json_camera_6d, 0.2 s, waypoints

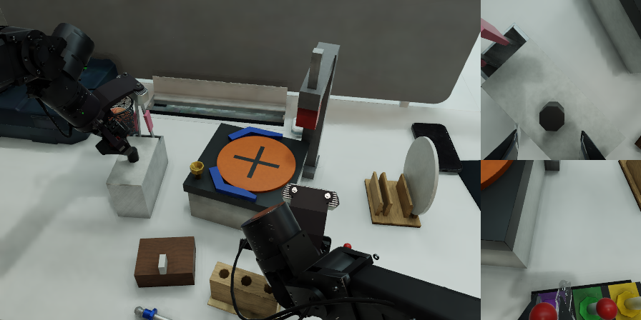R 97 131 599, 18 -6 98, 97 17 -17, 9. L -218 -30 689, 32 46 83, 65 53 -54, 42. Camera 606, 0 -72 -70
{"right": {"position": [0.097, 0.131, 0.599], "rotation": [0.159, -0.984, -0.086, 0.970, 0.172, -0.173], "gripper": 0.009}, "left": {"position": [-0.218, -0.030, 0.689], "rotation": [0.692, -0.711, 0.123, 0.646, 0.535, -0.544], "gripper": 0.042}}

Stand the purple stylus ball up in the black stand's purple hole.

{"right": {"position": [0.097, 0.140, 0.607], "rotation": [0.159, -0.984, -0.085, 0.970, 0.172, -0.173], "gripper": 0.000}, "left": {"position": [-0.218, -0.029, 0.689], "rotation": [0.692, -0.711, 0.124, 0.646, 0.534, -0.545], "gripper": 0.043}}
